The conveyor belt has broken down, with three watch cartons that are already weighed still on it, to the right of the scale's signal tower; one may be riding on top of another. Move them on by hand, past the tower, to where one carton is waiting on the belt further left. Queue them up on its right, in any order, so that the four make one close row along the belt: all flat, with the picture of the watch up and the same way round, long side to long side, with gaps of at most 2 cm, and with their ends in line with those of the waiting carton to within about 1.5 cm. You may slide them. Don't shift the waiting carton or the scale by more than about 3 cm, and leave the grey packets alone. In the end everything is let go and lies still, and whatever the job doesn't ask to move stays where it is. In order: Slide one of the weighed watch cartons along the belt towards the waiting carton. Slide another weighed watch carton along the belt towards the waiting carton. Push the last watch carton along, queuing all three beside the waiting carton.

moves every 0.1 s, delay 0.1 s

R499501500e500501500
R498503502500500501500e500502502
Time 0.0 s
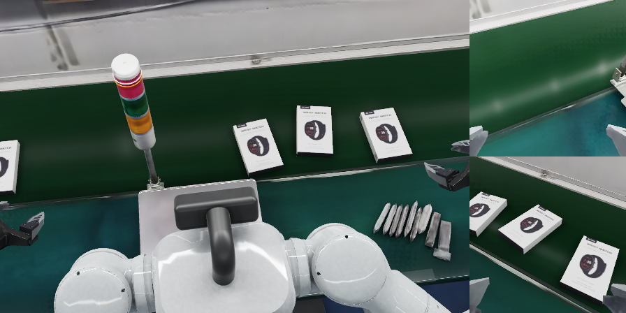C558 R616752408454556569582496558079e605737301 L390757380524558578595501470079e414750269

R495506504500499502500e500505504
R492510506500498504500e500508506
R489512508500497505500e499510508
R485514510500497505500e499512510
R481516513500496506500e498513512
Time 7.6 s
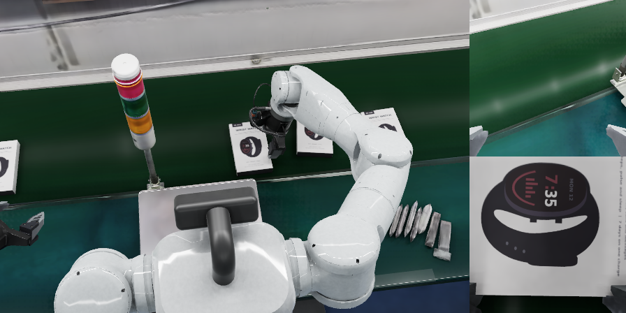C558 R526816458479598501488496599079e578733393 L390757380524558578595501470079e414750269

R485501493500508501500
R487501493500507501500
R486501495499506501500
R485501496499507501500
R483500496500507501500
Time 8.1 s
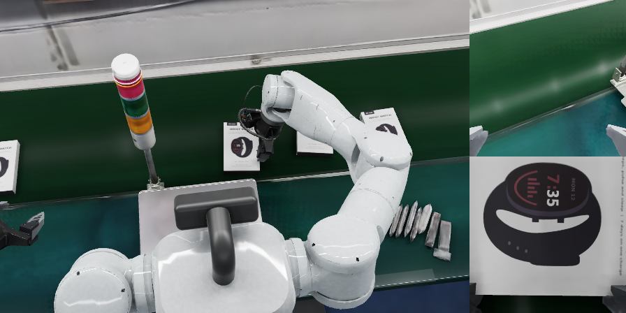C558 R519816456478598504504496600079e577735392 L390757380524558578595501470079e414750269

R485500495500506501500
R484501496500505502500
R484501497500504502500
R483501497500504502500
R484500497500503501500
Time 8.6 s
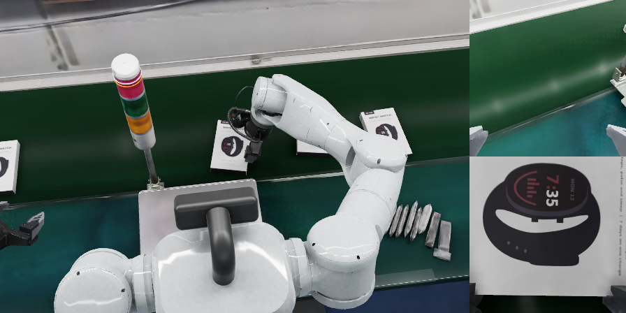C558 R513816456477597507514496599079e575737392 L390757380524558578595501470079e414750269

R485500499499500501500
R484500501500497502500
R484500503500496502500
R486500503500496501500
R487499504500495501500
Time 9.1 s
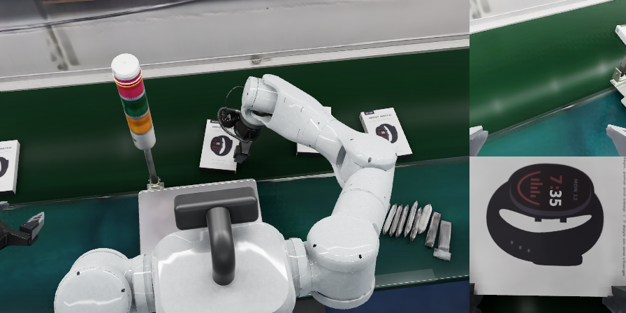C558 R505817456475597506512497599079e570738394 L390757380524558578595501470079e414750269

R486499504500494501500
R486500504500493501500
R487500503500493501500
R487500503500493501500
R486500503500492501500
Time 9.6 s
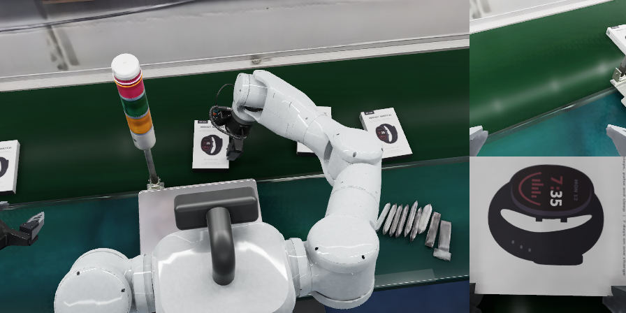C558 R498817458472596503500497600079e563737396 L390757380524558578595501470079e414750269

R485500503500492500500
R487499503500493500500
R486499501501496501500
R486500500
R485500498
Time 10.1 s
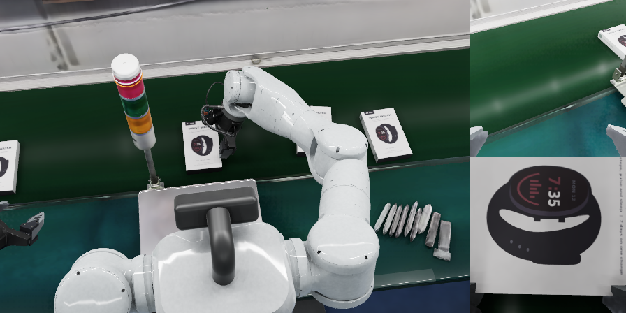C558 R492816459471596500489496599079e557736398 L390757380524558578595501470079e414750269

R489500498
R500476500
R509452501
R507462505
R502486505
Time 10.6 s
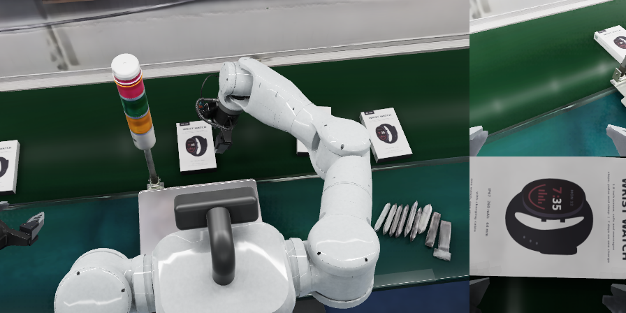C558 R490806458471596500489496599079e558733399 L390757380524558578595501470079e414750269

hold
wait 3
R517503507500502499500e506500499
R563508525501505497500e522498496
R622512540502509494500e541496490
R668512539501513491500e553493484
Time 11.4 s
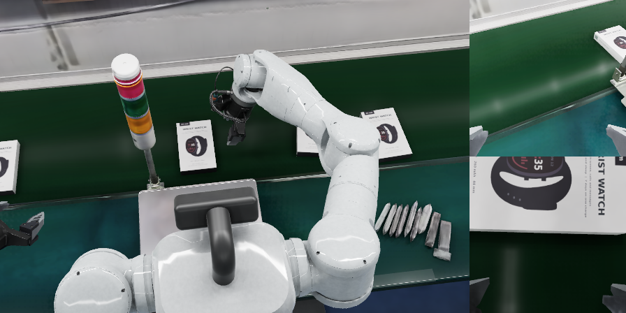C558 R506806465473596502491495599079e564731398 L390757380524558578595501470079e414750269

R609506519500509494500e533495489
R608502506500509493500e531495487
R617500496500506493500e533494484
R612499494499509493500e531494484
R547500494499504497500e512498493
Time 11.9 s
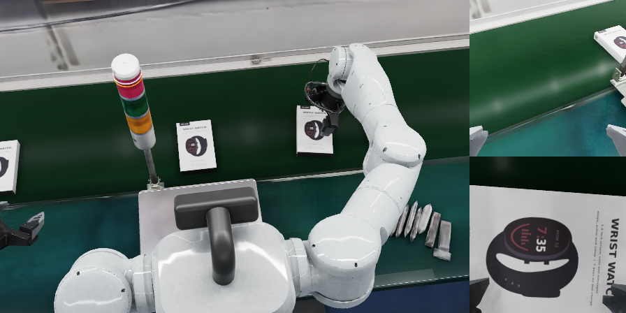C558 R570808471486599506505495600079e582728392 L390757380524558578595501470079e414750269

R506500499
hold
hold
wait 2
R499506500
R498512499
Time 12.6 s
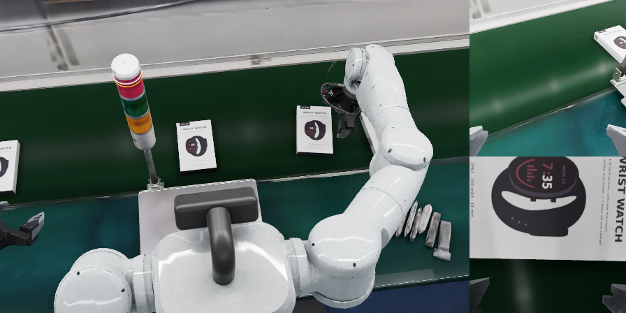C558 R576809470487599506507495600079e585728390 L390757380524558578595501470079e414750269

R497515498500500501500
R496515498
R496515499
R496513499
R492507500499498501500
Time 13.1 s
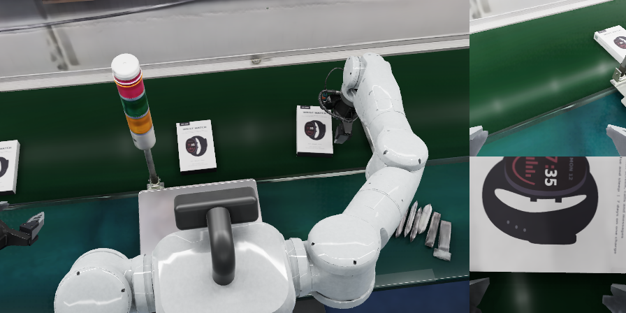C558 R576815470487599506507495600079e583730390 L390757380524558578595501470079e414750269

R487502502499496501500
R484500504500494500500
R484499504500494500500
R484499504500494500500
R487499503500495500500
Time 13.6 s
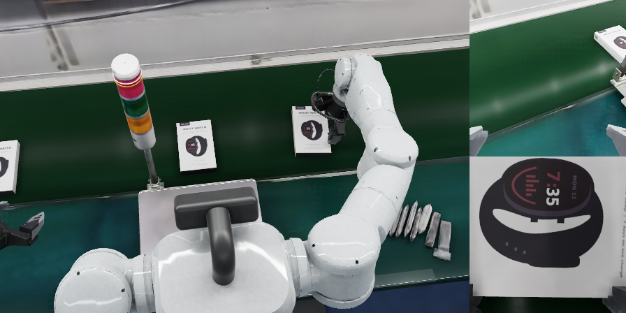C558 R569817471486599504498496600079e578731393 L390757380524558578595501470079e414750269

R486499503500494500500
R486500503500492499500
R483500503500491499500
R485499502500493500500
R486499502500493500500
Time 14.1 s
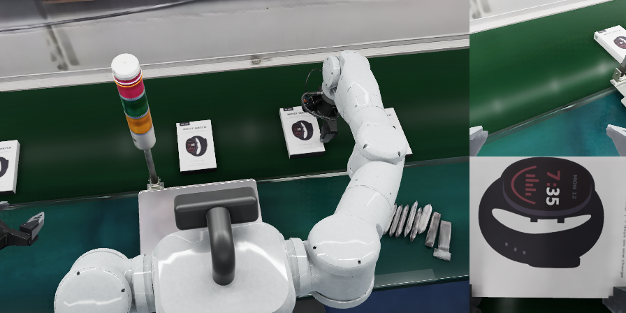C558 R563817472486599503487495599079e574731395 L390757380524558578595501470079e414750269

R486499501500492500500
R484499501500492500500
R486499501500493499500
R486499500500494500500
R485499499500494500500e495494503
